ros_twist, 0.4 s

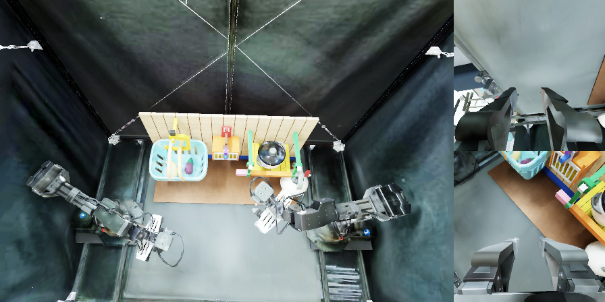R 10 -112 338, 39 44 -81, 76 -65 1, 29. L -103 215 203, -11 -48 -87, 97 -25 1, 27. Camera -216 12 1228, 44 -1 -90, 2 -100 2

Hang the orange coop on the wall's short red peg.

right_twist: {linear: {x: -0.087, y: -0.125, z: -0.042}, angular: {x: -0.09, y: 0.13, z: 0.49}}
right_gripper: {position: 0.030}
left_twist: {linear: {x: 0.000, y: 0.000, z: 0.000}, angular: {x: 0.00, y: 0.00, z: 0.00}}
left_gripper: {position: 0.027}
